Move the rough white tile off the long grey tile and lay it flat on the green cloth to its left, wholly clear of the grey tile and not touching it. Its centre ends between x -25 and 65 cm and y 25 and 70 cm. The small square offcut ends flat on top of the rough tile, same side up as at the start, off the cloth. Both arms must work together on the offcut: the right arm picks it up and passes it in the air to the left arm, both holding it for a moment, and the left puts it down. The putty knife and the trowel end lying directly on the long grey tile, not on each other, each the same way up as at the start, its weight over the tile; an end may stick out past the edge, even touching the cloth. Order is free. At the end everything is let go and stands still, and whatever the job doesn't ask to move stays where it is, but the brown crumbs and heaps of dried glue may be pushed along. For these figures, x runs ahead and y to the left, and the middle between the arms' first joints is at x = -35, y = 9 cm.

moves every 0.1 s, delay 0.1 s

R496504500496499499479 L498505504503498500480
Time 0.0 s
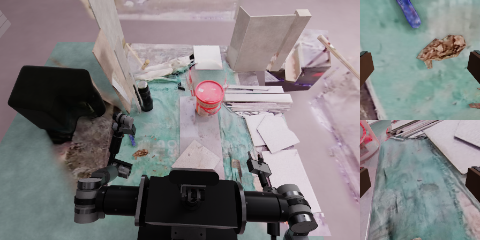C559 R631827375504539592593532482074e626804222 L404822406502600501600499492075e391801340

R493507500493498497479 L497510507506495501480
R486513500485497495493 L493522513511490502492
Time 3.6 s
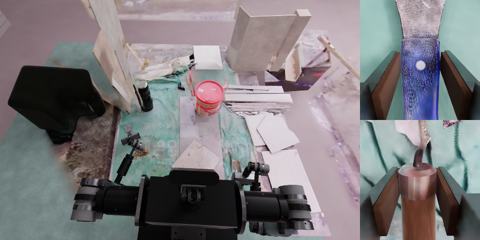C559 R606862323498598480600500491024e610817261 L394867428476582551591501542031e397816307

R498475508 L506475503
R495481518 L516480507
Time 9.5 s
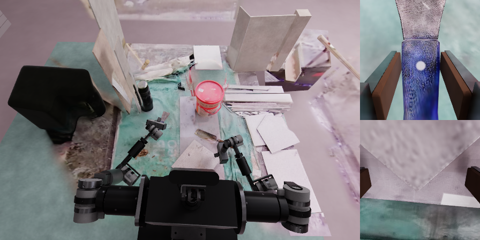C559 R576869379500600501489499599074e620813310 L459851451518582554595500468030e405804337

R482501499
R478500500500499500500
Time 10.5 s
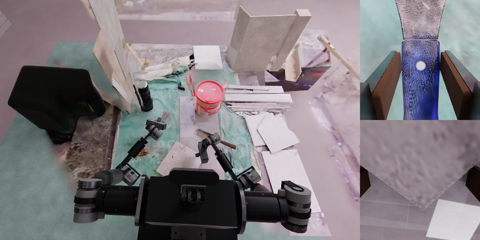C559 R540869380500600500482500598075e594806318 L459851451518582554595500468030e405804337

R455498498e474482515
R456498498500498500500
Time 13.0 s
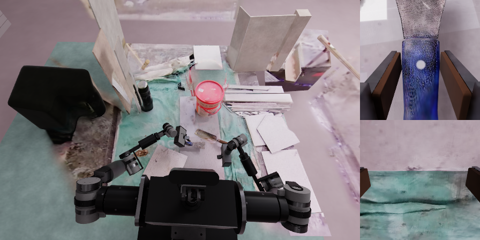C559 R582849367499600501501499600075e632812311 L520857406556583491484500401030e416789355

R565507489500507500500 L507523497
R564510488500507500500 L501519498
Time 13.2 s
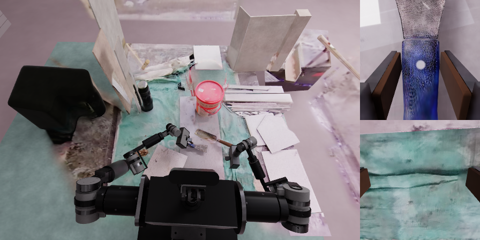C559 R600850363499600501508499600075e645812303 L523863404556582489479501402030e422788355

R565512488500507499500 L500510499
R564513488499506499500 L500504500500501500521
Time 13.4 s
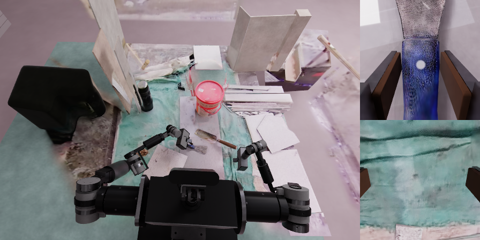C559 R610852361499600501512499599075e653811297 L523865404555582488479500402030e423788354

R564514487499506500500 L500501500500501500521
R556512489500506500500 L500500500500500500512
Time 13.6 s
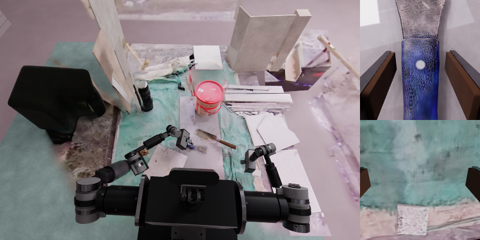C559 R628856357499600501518499598075e663809287 L523866404555582488478500402051e423788354

R547510490500505499500
R532507493499503499500
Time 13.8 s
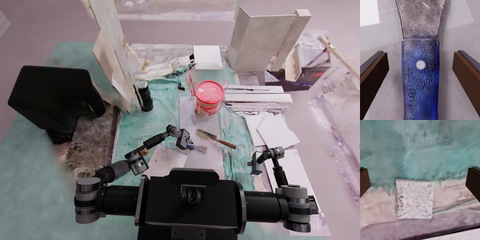C559 R638858355500600501522499598075e669807281 L523866404556582488478500402051e423788354

R519504495499502500500
R509502498
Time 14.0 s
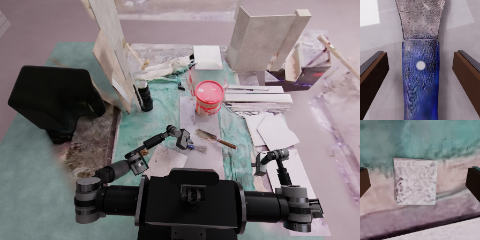C559 R642859353500600500523500597075e672805279 L523866404556582488478500402051e423788354

R502501499
hold
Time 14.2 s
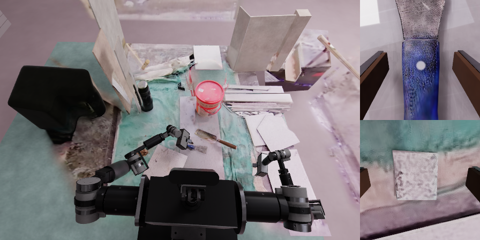C559 R643859353500600500523500597075e672805278 L523866404556582488478500402051e423788354

Re504497501
R500505499
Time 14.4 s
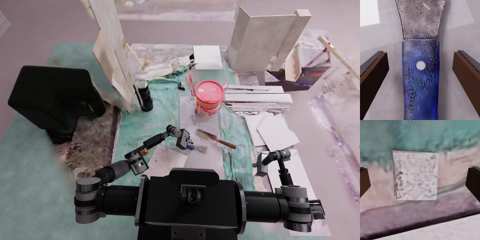C559 R642859353499600500523500597075e673805278 L523866404556582488478500402051e423788354

R501510499
R500520498e494504491
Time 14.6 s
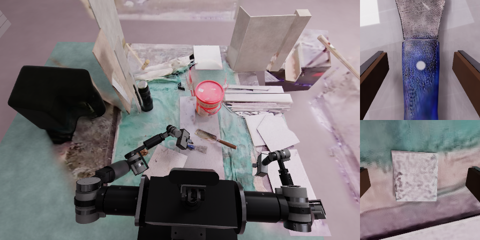C559 R643860353500600501523500597075e673805277 L523866404556582488478500402051e423788354

R500527497e493505489
R499521497
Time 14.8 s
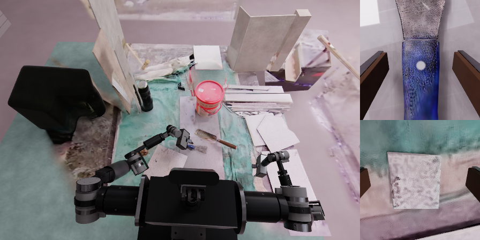C559 R643865353500600501523499597075e671806276 L523866404556582488478500402051e423788354

R499514498
R499509499
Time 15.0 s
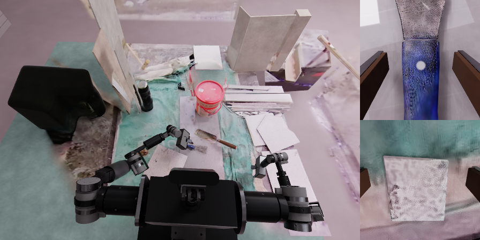C559 R643869353500600501523500597075e671806274 L523866404556582488478500402051e423788354

R500504499
R500502500
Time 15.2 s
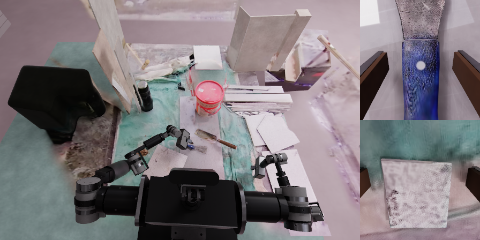C559 R643871352500600500523500597075e670806274 L523866404556582488478500402051e423788354

hold
R499501500500500500460
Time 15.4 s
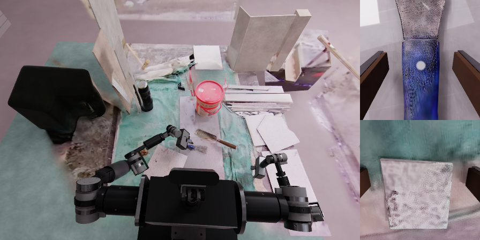C559 R643871352500600500524500597075e670806274 L523866404556582488478500402051e423788354

R499501500500500500460
R500500500500500500460
